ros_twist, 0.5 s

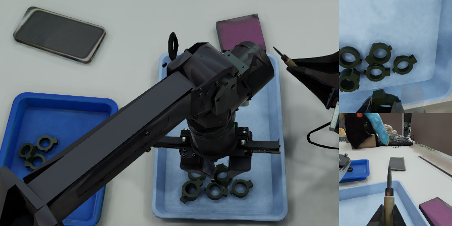R 465 -182 125, 35 94 0, 94 -35 -1, 10. L 322 -71 74, -11 -13 -99, -11 -98 14, 27. Camera 12 -18 860, 46 3 -89, 0 -100 -3

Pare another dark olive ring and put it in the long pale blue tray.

right_twist: {linear: {x: -0.001, y: 0.000, z: 0.002}, angular: {x: 0.01, y: -0.01, z: -0.01}}
right_gripper: {position: 0.000}
left_twist: {linear: {x: -0.003, y: -0.009, z: -0.053}, angular: {x: 0.07, y: 0.04, z: 0.10}}
left_gripper: {position: 0.000}
